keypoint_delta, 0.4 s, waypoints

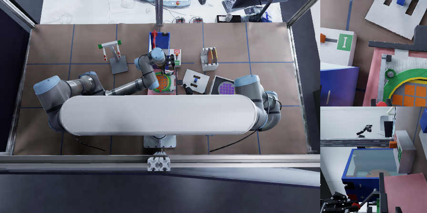R 181 1496 493, -56 0 83, 0 100 0, 36. L 13 1412 604, 13 99 9, 12 8 -99, 16. Camera 1607, -1 98 21, 100 1 0

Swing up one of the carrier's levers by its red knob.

R500500500500505500500496500 L563481500421497514426498483
